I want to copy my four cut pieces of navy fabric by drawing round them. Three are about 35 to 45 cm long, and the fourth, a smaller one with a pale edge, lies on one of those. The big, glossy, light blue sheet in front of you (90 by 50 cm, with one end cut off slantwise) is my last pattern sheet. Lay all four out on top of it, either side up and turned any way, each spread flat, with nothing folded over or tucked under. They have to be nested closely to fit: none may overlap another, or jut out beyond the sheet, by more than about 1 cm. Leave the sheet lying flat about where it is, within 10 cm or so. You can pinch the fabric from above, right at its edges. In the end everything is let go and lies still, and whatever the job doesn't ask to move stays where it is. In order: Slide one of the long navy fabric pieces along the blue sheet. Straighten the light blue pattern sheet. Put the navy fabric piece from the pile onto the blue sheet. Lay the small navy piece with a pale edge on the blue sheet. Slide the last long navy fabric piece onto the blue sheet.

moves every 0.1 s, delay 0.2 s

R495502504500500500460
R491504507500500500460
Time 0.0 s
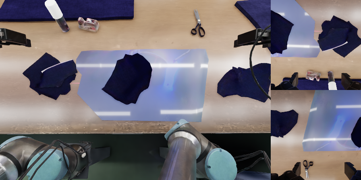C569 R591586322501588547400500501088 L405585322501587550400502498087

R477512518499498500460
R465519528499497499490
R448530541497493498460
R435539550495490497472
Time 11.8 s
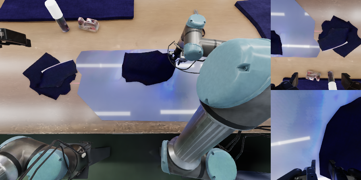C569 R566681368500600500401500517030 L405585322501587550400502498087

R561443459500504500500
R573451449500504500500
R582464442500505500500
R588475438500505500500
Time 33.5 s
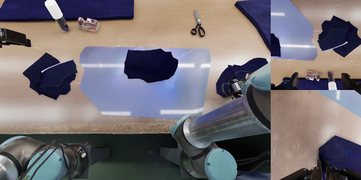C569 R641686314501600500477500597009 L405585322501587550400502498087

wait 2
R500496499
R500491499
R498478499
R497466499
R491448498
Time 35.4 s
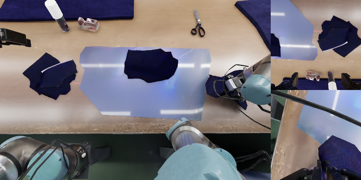C569 R604653301500600500476500597009 L405585322501587550400502498087

R408503464
R410515466500498500491
R413526469
R418541473
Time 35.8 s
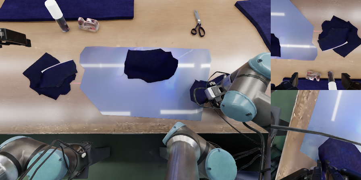C569 R581654293500600501474499596009 L405585322501587550400502498087

R423551476499498500491
R426558481
R428563484
R431560488
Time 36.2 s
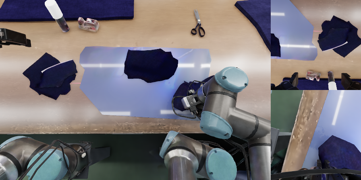C569 R562664287500600501472499596009 L405585322501587550400502498087

R434555491
R441544494
R447533496
R458522498
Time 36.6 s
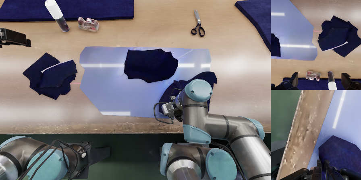C569 R545678285500600500472500596009 L405585322501587550400502498087

R467514499
R479508500
R487503501
R493501501
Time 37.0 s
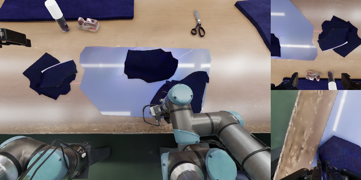C569 R536683285500600500472500596009 L405585322501587550400502498087

R496500501
R498500501
hold
hold
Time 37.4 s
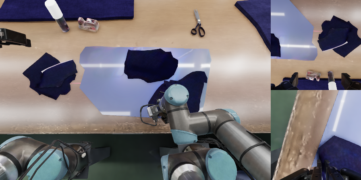C569 R534683285500600500472500596009 L405585322501587550400502498087

hold
hold
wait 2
R500500500500500500521 L498505502500500500460
R500500500500500500521 L495510503500500500460
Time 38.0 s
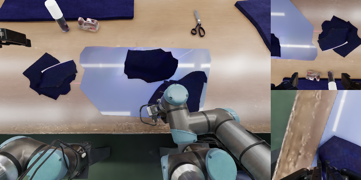C569 R534683285500600500472500596009 L405585322501587550400502498087

R500499500500500500521 L490527507497502500460
R500499500500500500521 L485542510495503501490
R501493500500500500512 L480564513491505502460
R501487499 L476581515488507502465
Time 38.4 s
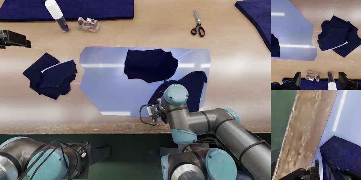C569 R534683285500600500472500596030 L404589323501587549400502499064

R505469500 L474595516484509503479
R509454501 L474604515482511503482
R520434503 L474610514480512503487
R530418504 L475613513479513503500
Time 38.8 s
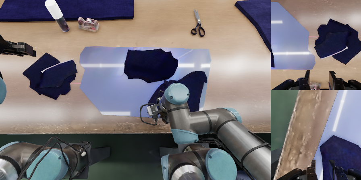C569 R534679285500600500472500596030 L398608328502592539400500505033

R543409505 L476614512479513503500
R553404505 L477615511479513503500
R562404506 L479614510479512503500
R568405506 L480614510480512503500
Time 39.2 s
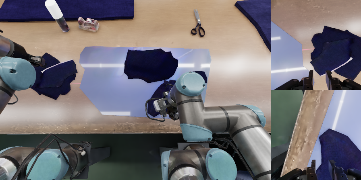C569 R542659287500600500472500596030 L393635331502597523401498516029

R574409507 L482607508482510503500
R578412507 L484600507485509502500
R582417508 L487585505489506502500
R585421509 L490573504492505501500
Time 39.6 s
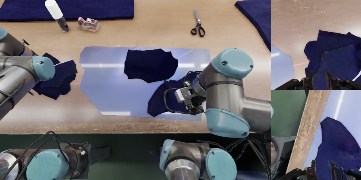C569 R559637289500600500472500596030 L388662334501600507403499525029

R584429509 L493555502495503501500
R581437509 L495541501497502500500
R572450508 L497526500
R563459507 L498515500
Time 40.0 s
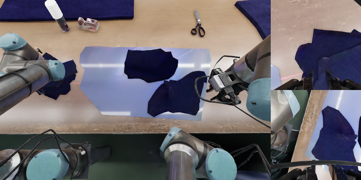C569 R579618291500600500472500596030 L386678335500600500404500529029

R548471505 L499508500
R536480504 L500504499
R523488502 L500502499
R514493501
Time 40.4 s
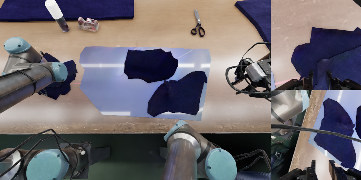C569 R593609293500600500472500596030 L385681335500600500404500529029

R508497500
R504499500
R502500500
hold
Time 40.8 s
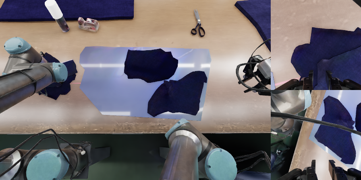C569 R596607293500600500472500596030 L385682335500600500404500529029

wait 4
L500501500
L500502500
L500503501
L500504500
L500504500
L500505500
L500505500
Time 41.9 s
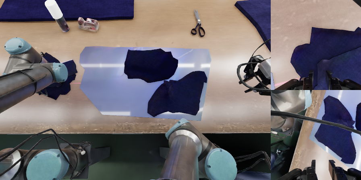C569 R597607293500600500472500596030 L385682335500600500404500529029

L500505500
L500504500
L500503500
L500503500
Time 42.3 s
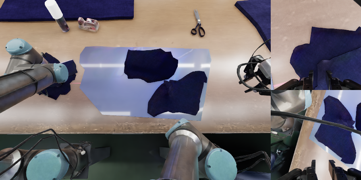C569 R597607293500600500472500596030 L385684335500600500404500529029

L500504500
L500503500
L500504500
L500504500
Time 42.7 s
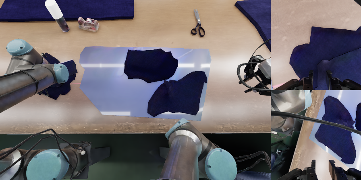C569 R597607293500600500472500596030 L385684335500600500404500529029

L500504500
L500503500
L500503500
L500503500
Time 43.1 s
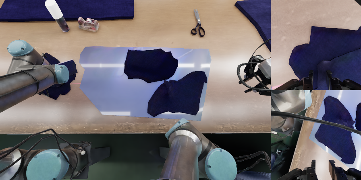C569 R597607293500600500472500596030 L385685335500600500404500529029

L500503500
L500503500
L500503500
L500503500
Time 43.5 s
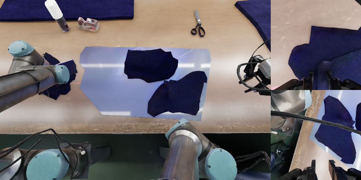C569 R597607293500600500472500596030 L385686335500600500404500529029

L500504500
L500503500
L500504500
L500504500
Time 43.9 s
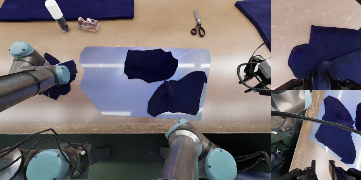C569 R597607293500600500472500596030 L385687335500600500404500529029

L500504500
L500500500
L500500500
L500498500
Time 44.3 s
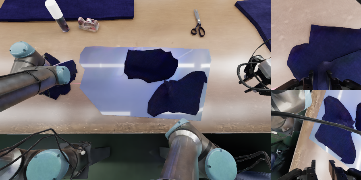C569 R597607293500600500472500596030 L385688335500600500404500529029

hold
L500498500500500500471
L500497500500500500471
L500497500500500500471
L500497500
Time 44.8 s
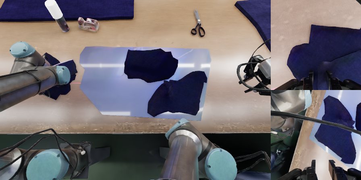C569 R597607293500600500472500596030 L385688335500600499404500529029

L500498500500500500479
L500499500500500500490
L500499501500500500491
L500499501500500500491
